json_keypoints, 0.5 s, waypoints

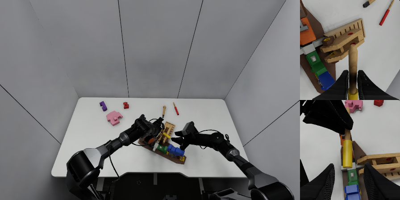R 271 -94 216, 37 74 -56, 84 -53 -14, 34. L 313 -6 207, 42 -40 -82, 60 -55 58, 9. Camera -101 59 970, 63 -2 -77, 0 -100 2
{"right": {"points": [226.2, -182.8, 282.3, 248.2, -79.5, 219.4, 293.3, -107.7, 211.7]}, "left": {"points": [263.3, 42.6, 305.2, 321.9, -13.5, 215.7, 304.4, 2.4, 198.9]}}

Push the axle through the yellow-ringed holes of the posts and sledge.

{"right": {"points": [243.3, -144.1, 254.9, 267.3, -41.2, 192.2, 311.3, -69.4, 185.0]}, "left": {"points": [264.0, 40.6, 303.5, 320.1, -13.3, 211.7, 308.1, -2.3, 200.0]}}
